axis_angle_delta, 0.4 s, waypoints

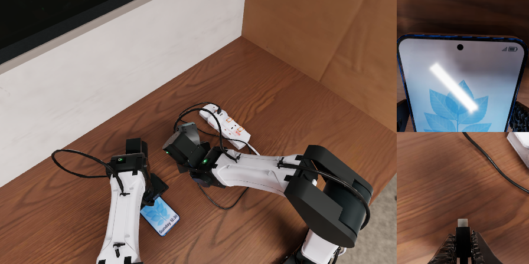R 433 -209 81, 60 -29 -74, -39 -92 4, 11. L 403 -19 27, -3 3 -100, 9 -100 -4, 76. Camera 144 -3 784, 39 -33 -86, -66 -75 -1

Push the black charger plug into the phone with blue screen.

right position: -5.7 4.3 1.2; rotation: 0.04 -0.19 0.98 11.5; gripper: 0.0
left position: 0.6 -1.1 -1.4; rotation: -0.37 -0.25 -0.89 4.1; gripper: 6.0
